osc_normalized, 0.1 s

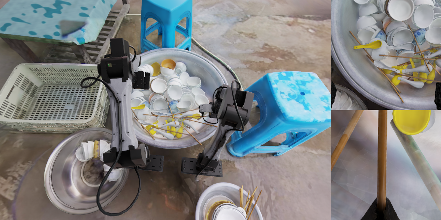R 321 -233 207, -5 3 -100, 100 1 -5, 5. L 276 194 568, 48 -1 -88, 0 -100 2, 94. Camera -115 41 1101, 45 2 -89, 8 -100 2

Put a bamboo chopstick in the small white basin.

[-0.062, -0.044, 0.067, -0.001, 0.016, -0.111, 1.00, 0.000, 0.000, 0.000, 0.000, 0.000, 0.000, -1.00]
